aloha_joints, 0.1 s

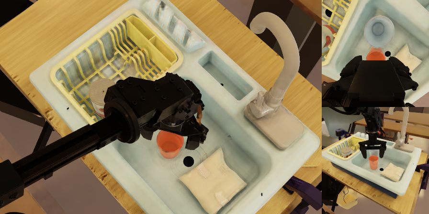R joints -6 -4 21 2 70 -40, 279 -27 99, 0 2 -100, 53 -85 -1, 51. Camera 123 -168 733, 26 27 -93, 72 -70 0
[-0.103, -0.063, 0.375, 0.030, 1.217, -0.691, 0.99]

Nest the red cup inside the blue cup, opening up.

[-0.108, -0.038, 0.400, 0.031, 1.180, -0.696, 1.00]
